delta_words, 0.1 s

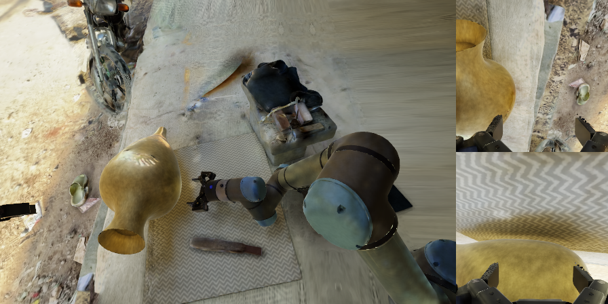R -260 816 427, -82 50 27, -21 17 -96, 88. L -615 509 237, -9 88 46, -98 0 -20, 87. Camera 925, -11 80 59, 99 14 0

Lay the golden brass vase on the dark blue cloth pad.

R right 0 tipaway 0 close 1 L right 6 down 14 away 14 tipnear 3 cw 6
